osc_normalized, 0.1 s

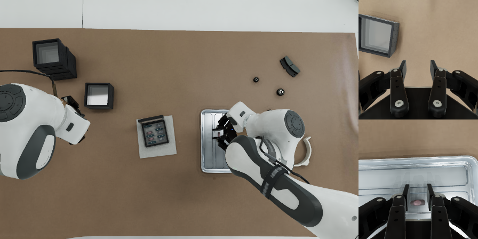R 504 -155 25, 1 40 -92, 100 -4 -1, 28. L 526 297 151, 3 1 -100, -97 -23 -3, 44. Camera 427 7 886, 15 -3 -99, 0 -100 3

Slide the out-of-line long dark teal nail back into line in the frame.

[-0.010, 0.059, 0.045, -0.049, 0.009, -0.075, 0.15, 0.000, 0.000, 0.000, 0.000, 0.000, 0.000, 0.00]
